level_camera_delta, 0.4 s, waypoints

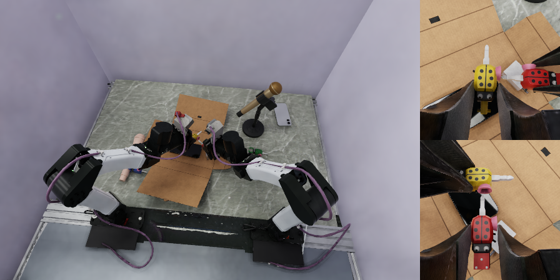R 5 815 476, -64 40 65, 71 -1 71, 30. L -59 808 510, 65 38 66, 73 -8 -68, 26. Camera 924, 2 85 53, 100 -2 0

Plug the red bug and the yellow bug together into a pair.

R499499501500500500470 L499505498499500501474
